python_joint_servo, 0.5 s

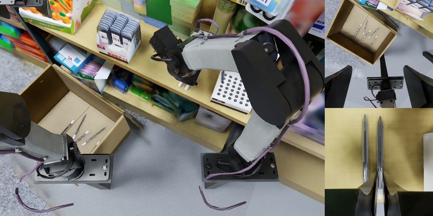R joints 37 98 50 -29 36 60, 286 -113 464, 50 -37 -78, -49 -87 10, 7. L joints 11 86 109 -86 6 10, 278 271 755, 46 -2 -89, -1 -100 2, 87. Camera -116 -5 1154, 39 -2 -92, -1 -100 1
right.servo_j([0.638, 1.714, 0.877, -0.509, 0.636, 1.043])
right.gripper.move(0.007)
left.servo_j([0.197, 1.500, 1.905, -1.510, 0.111, 0.172])
left.gripper.move(0.087)

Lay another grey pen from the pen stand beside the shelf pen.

right.servo_j([0.638, 1.729, 0.900, -0.522, 0.637, 1.043])
right.gripper.move(0.000)
